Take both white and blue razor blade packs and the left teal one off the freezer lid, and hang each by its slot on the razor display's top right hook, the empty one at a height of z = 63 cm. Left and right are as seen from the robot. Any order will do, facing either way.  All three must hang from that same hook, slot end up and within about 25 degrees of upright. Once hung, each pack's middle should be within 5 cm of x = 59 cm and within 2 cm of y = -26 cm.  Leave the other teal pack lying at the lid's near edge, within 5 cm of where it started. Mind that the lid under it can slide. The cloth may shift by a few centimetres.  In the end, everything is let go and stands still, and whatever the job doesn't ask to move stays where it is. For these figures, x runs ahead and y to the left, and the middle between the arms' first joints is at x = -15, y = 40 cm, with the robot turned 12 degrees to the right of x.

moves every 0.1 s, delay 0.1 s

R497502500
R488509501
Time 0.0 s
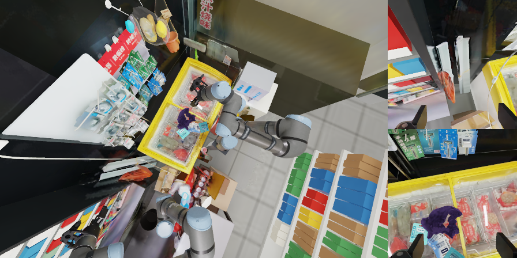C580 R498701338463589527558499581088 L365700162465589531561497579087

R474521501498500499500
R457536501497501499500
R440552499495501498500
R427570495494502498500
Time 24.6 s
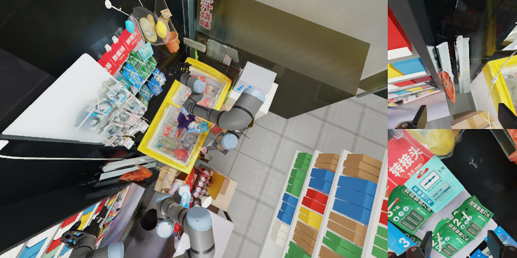C580 R444708397422523558556566550070 L365700162465589531561497579087

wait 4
R499502500
R498508498498500501500
R496516496495500501500
R493528492491501502500
R490540487486501503500
R487551482482501503500
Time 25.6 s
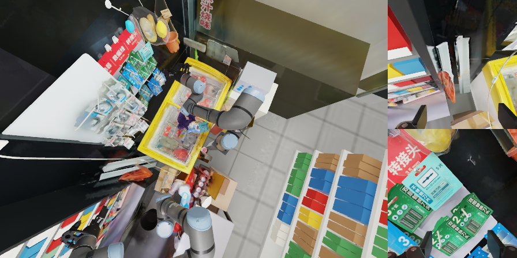C580 R443711396422524557556568548070 L365700162465589531561497579087

R486562478478502504500
R485572473475503504500
R486581468472504504500
R487588463469505504500
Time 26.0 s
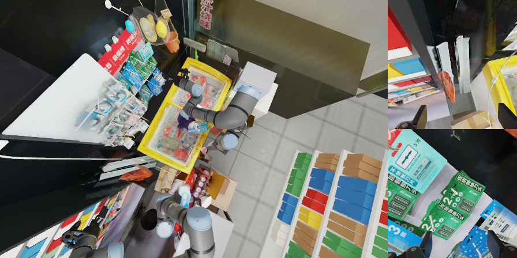C580 R440724391422531554554577534070 L365700162465589531561497579087

R490595457466507504500
R493600452464508504500
R497604448462510503500
R502607444461512502500
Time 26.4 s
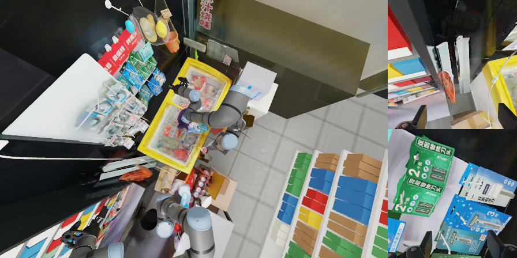C580 R438746381423543547553584509070 L365700162465589531561497579087

R508608440460514501500
R514608437459516500500
R521607435459518499500
R527604434460520497500
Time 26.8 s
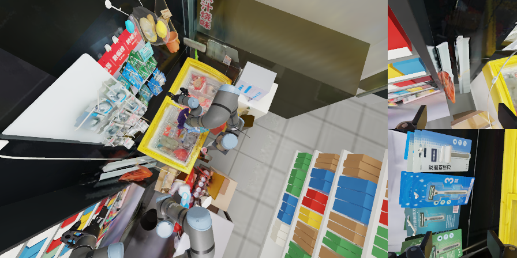C580 R439772367427557538551582476070 L365700162465589531561497579087

R533601433461522496500
R540596433462524494500
R545591434464525493500
R550585435465527492500
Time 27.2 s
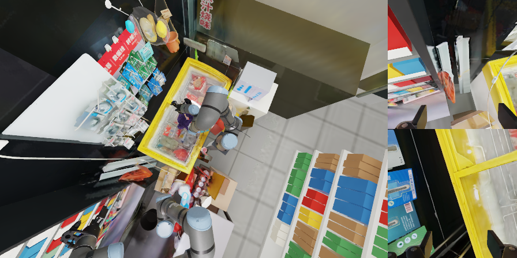C580 R447796351436571529547567442070 L365700162465589531561497579087

R555578438468528491500
R558572441470528491500
R561564445473529490500
R562557449475529489500
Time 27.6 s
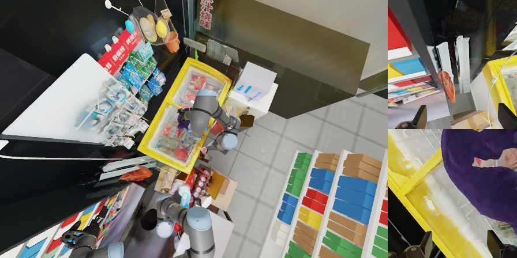C580 R459816336447582521535544417070 L365700162465589531561497579087

R563550453477529489500
R562544457480528489500
R561538462483527489500
R558532466485525489500
